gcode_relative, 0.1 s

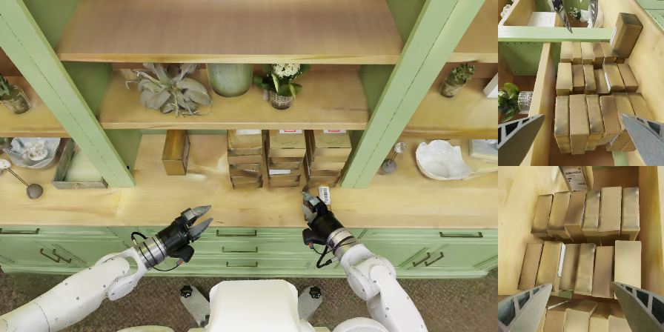R 439 -170 200, 85 45 -27, 23 13 96, 60. L 386 133 220, 62 -78 -9, -6 7 -100, 75. Camera -3 3 1085, 54 0 -84, -1 -100 -1

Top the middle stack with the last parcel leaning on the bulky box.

T1 G91 G1 X-2.1 Y-1.5 Z-1.2 A-0.1 B0.0 C0.1 S60.4
T2 G91 G1 X0.0 Y0.0 Z0.0 A0.0 B0.0 C0.0 S76.3
